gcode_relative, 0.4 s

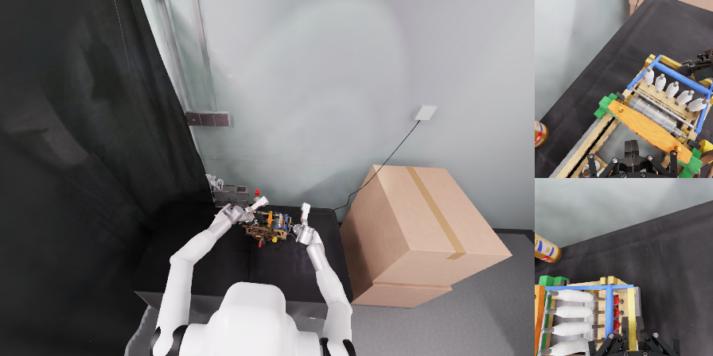R 627 -152 100, 65 22 -73, -7 -94 -35, 8. L 641 5 116, 41 -60 -69, -83 -56 0, 0. Camera -54 -29 1213, 69 3 -73, 7 -100 3

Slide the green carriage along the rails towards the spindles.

T1 G91 G1 X0.2 Y1.8 Z-5.9 A12.7 B-1.0 C-0.3 S0.0
T2 G91 G1 X-2.4 Y16.1 Z9.1 A0.1 B0.0 C0.0 S13.4
